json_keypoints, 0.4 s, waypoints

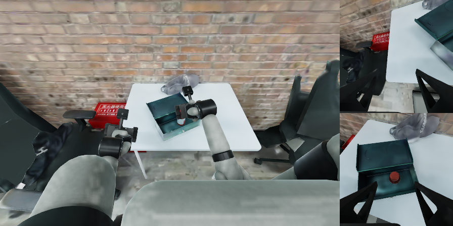R 569 -17 149, 68 20 -71, 29 -96 0, 89. L 457 286 129, 75 16 -64, 0 -97 -24, 89. Base. Camera 65 63 661, 69 0 -73, 0 -100 0
{"right": {"points": [488.1, -41.1, 233.7, 553.7, 35.2, 148.7, 585.2, -68.8, 149.1]}, "left": {"points": [367.0, 267.1, 205.6, 457.2, 233.5, 115.6, 456.8, 339.3, 141.6]}, "base": [0.0, 0.0, 0.000]}

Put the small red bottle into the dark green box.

{"done": true}
